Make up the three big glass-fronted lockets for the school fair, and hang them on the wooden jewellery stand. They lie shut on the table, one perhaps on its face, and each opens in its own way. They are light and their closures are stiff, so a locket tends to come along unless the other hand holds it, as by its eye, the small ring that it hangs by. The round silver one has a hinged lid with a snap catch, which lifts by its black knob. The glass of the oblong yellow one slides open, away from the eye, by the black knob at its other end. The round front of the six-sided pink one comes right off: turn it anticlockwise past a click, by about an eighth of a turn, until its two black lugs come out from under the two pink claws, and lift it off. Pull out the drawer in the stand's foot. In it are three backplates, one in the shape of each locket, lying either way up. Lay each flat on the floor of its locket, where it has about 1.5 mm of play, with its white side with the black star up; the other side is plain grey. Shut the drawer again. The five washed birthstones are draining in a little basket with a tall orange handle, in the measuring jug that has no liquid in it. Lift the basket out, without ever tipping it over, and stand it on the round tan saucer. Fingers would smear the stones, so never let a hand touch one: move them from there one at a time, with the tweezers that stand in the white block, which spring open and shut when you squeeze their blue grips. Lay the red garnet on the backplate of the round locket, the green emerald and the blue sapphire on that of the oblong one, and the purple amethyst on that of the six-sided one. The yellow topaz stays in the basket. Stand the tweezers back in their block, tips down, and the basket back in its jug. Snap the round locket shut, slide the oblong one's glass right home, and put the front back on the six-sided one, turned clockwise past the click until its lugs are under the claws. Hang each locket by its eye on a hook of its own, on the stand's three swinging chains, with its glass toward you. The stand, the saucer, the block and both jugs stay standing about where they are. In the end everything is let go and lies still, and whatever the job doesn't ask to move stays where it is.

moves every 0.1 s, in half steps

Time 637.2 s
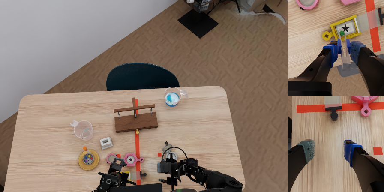C564 R516809299434576499501503600045e577737271 L472800296504596526596503472020e433753242

L501510508
L502510504
L500508502
hold
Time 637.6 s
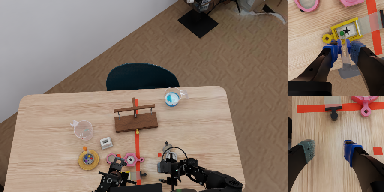C564 R516809299434576499501503600045e577737271 L472802297504596527596504472020e433753242

hold
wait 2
L502500500500500500509
hold
hold
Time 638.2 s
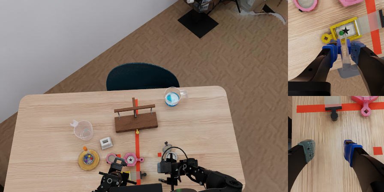C564 R516809299434576499501503600045e577737271 L473802297504596527596503472021e433753242

L498500500500500500509
hold
hold
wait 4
L500468504
